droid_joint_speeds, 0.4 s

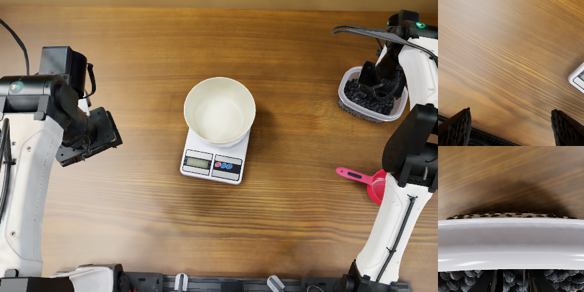R joints -10 143 125 -72 2 13, 476 -345 40, 1 -3 -100, -39 -92 2, 13. L joints 3 86 83 -84 -2 -24, 262 269 213, 6 3 -100, 43 -90 -1, 60. Camera 53 28 862, 32 1 -95, 2 -100 0

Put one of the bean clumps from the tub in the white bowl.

[0.00, 0.00, 0.03, -0.03, -0.01, -0.01, 0.77, 0.00, 0.00, 0.00, 0.00, 0.00, 0.00, 0.34]
